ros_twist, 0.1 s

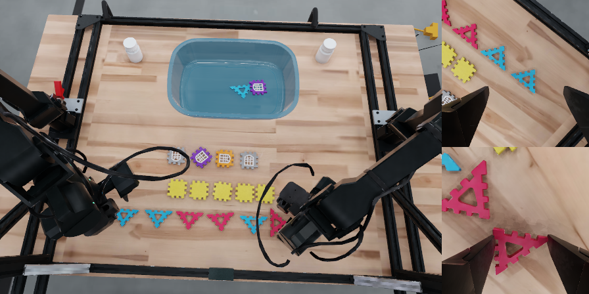R -235 -206 30, 1 -2 -100, 78 -63 3, 52. L -247 247 148, -19 -16 -97, -61 79 -1, 79. Camera -308 5 778, 32 1 -95, 4 -100 1

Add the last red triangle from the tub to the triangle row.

right_twist: {linear: {x: 0.009, y: -0.001, z: -0.031}, angular: {x: 0.00, y: 0.00, z: 0.00}}
right_gripper: {position: 0.047}
left_twist: {linear: {x: 0.000, y: 0.000, z: 0.000}, angular: {x: 0.00, y: 0.00, z: 0.00}}
left_gripper: {position: 0.080}
